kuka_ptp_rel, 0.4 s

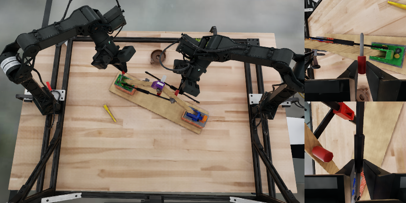R joints -25 102 76 -53 -39 -9, 57 -98 142, -50 41 -76, 81 -8 -58, 13. L joints 39 102 86 -70 41 149, 128 131 178, -47 -44 -76, 21 78 -59, 11. Camera -170 12 913, 23 1 -97, 2 -100 0

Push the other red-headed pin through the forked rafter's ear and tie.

R: PTP_REL {A1 1.09, A2 3.49, A3 -1.89, A4 0.32, A5 -7.10, A6 1.34}
R: GRIP(0.0)
L: PTP_REL {A1 -1.04, A2 13.45, A3 9.59, A4 11.62, A5 14.09, A6 2.65}
L: GRIP(0.0)
